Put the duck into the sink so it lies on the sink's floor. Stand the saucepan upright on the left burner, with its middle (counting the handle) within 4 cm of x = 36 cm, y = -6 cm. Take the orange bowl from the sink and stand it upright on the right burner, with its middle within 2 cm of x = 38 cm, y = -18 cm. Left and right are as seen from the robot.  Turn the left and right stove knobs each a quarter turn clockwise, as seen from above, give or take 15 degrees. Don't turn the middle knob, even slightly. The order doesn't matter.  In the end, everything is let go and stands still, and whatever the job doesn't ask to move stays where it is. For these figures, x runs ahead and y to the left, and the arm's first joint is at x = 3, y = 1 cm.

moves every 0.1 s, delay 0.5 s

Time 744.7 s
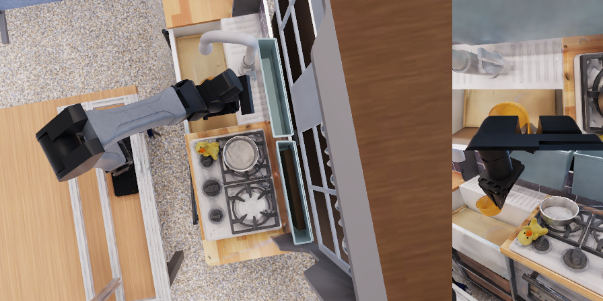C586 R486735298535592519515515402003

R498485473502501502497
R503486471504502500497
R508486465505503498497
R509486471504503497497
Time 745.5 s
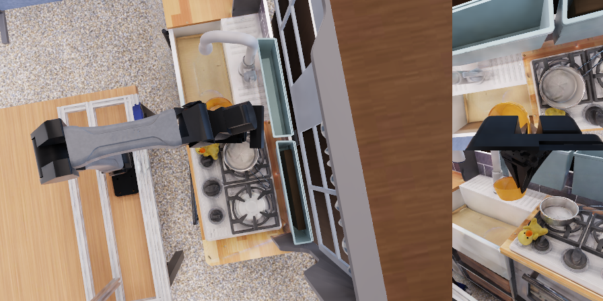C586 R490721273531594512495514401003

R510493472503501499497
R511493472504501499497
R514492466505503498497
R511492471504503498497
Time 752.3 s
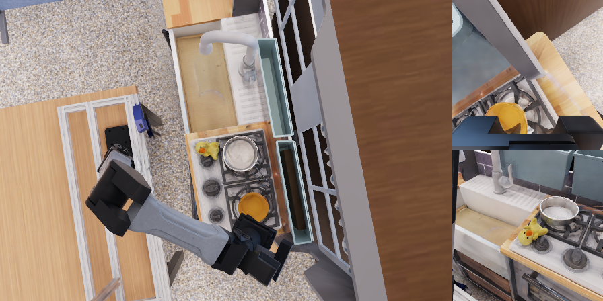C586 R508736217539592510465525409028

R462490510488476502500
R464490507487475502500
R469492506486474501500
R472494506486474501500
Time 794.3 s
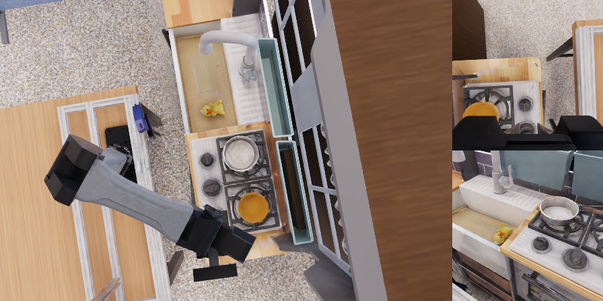C586 R484721218503595468401499487031

hold
hold
hold
hold
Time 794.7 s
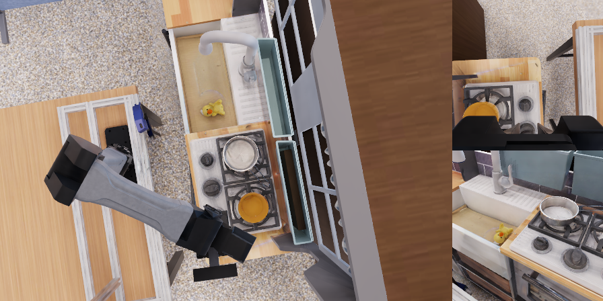C586 R485721218504595468401499487031

done
